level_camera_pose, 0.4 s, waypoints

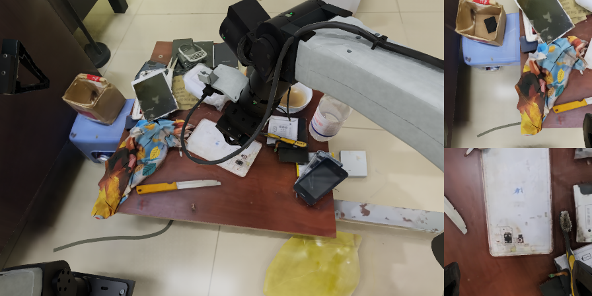R 13 419 284, -27 95 15, 54 2 84, 83. L -331 253 267, 5 89 45, 99 0 -12, 98. Camera 561, -5 87 48, 100 6 0
R503605321473595515554502584083 L417563317505589545599500488098

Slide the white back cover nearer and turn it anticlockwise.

R504605322475596515554501584082 L417563317505589546599500488098
